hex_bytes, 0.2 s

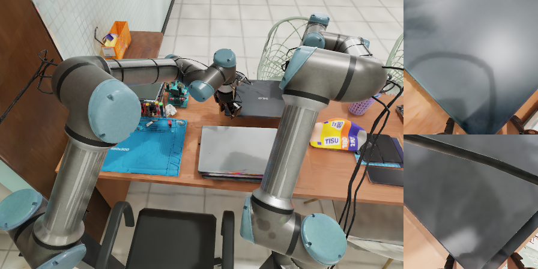R 442 812 949, -6 100 -7, -66 1 75, 55. L 112 812 757, 12 99 11, 67 0 -74, 55. Camera 887, 0 79 62, 100 0 0

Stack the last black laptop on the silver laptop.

8827CD7EF80080080097678B83E7C480080080096E
